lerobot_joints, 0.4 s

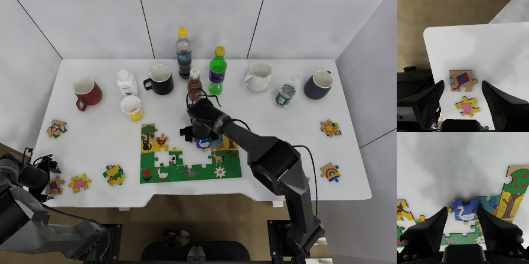R joints 41 125 -97 -2 66 41, 328 -27 21, 0 -1 -100, 4 -100 1, 63. L joints 46 88 -43 -2 48 -38, 169 479 21, -1 0 -100, 100 -8 -1, 80. Camera 0 -8 850, 39 -1 -92, -1 -100 0
{"right_j1.pos": 40.8, "right_j2.pos": 125.0, "right_j3.pos": -96.5, "right_j4.pos": -2.1, "right_j5.pos": 66.3, "right_j6.pos": 40.6, "right_grip.pos": 63, "left_j1.pos": 45.9, "left_j2.pos": 88.5, "left_j3.pos": -42.6, "left_j4.pos": -1.7, "left_j5.pos": 47.7, "left_j6.pos": -38.4, "left_grip.pos": 80}

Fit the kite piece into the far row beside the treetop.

{"right_j1.pos": 40.9, "right_j2.pos": 125.2, "right_j3.pos": -95.8, "right_j4.pos": -2.4, "right_j5.pos": 65.4, "right_j6.pos": 40.7, "right_grip.pos": 57, "left_j1.pos": 45.7, "left_j2.pos": 90.2, "left_j3.pos": -41.9, "left_j4.pos": -1.8, "left_j5.pos": 45.3, "left_j6.pos": -39.6, "left_grip.pos": 81}
